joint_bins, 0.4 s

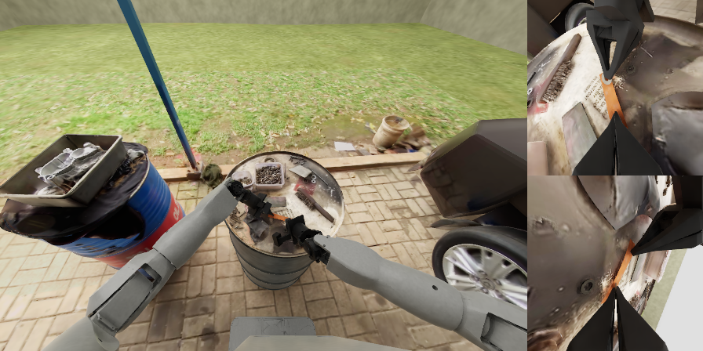R joints -20 -44 64 111 47 -36 28, 492 -49 19, 71 31 -64, 58 26 77, 2. L joints 27 29 -44 -80 -8 -20 73, 526 22 15, -20 -73 -66, -79 52 -34, 0. Torso joints -162. Base. Head 0 50. Camera 159 59 721, 64 0 -77, 0 -100 0

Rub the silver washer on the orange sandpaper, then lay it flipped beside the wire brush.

126 138 128 123 135 126 136 0 128 128 128 128 128 128 128 0 128 128 128 128 128 128
